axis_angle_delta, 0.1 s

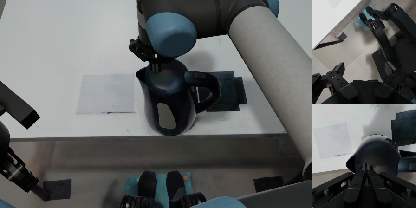R 627 -7 232, 0 0 -100, -15 -99 0, 1. L 334 251 326, 5 -2 -100, -65 -76 -1, 85. Camera 122 7 874, 52 -2 -85, -3 -100 0

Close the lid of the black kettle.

right position: -0.1 0.1 -0.5; rotation: 0.20 0.80 -0.56 0.3; gripper: 0.0
left position: 0.0 0.0 0.0
